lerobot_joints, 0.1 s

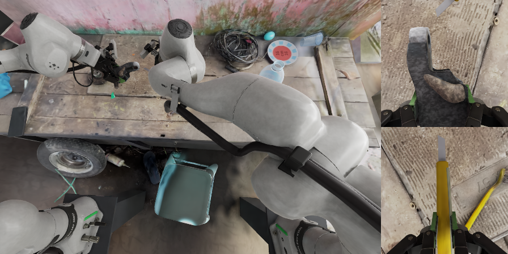R joints 40 59 1 -60 11 137 -27, 634 131 91, 15 32 -93, 89 -46 -2, 22. L joints 53 53 -61 -110 38 141 51, 650 353 86, 12 -36 -93, -95 -31 0, 66. Camera 213 -36 727, 28 4 -96, 6 -100 -3
{"right_j1.pos": 40.1, "right_j2.pos": 59.2, "right_j3.pos": 1.4, "right_j4.pos": -59.5, "right_j5.pos": 11.0, "right_j6.pos": 137.3, "right_j7.pos": -26.6, "right_grip.pos": 25, "left_j1.pos": 53.1, "left_j2.pos": 53.1, "left_j3.pos": -61.1, "left_j4.pos": -109.9, "left_j5.pos": 38.3, "left_j6.pos": 141.3, "left_j7.pos": 50.7, "left_grip.pos": 73}

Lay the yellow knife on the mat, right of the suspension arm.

{"right_j1.pos": 42.1, "right_j2.pos": 63.5, "right_j3.pos": -1.0, "right_j4.pos": -55.0, "right_j5.pos": 9.7, "right_j6.pos": 136.0, "right_j7.pos": -20.5, "right_grip.pos": 0, "left_j1.pos": 50.7, "left_j2.pos": 55.8, "left_j3.pos": -57.9, "left_j4.pos": -107.0, "left_j5.pos": 39.3, "left_j6.pos": 142.0, "left_j7.pos": 52.0, "left_grip.pos": 28}
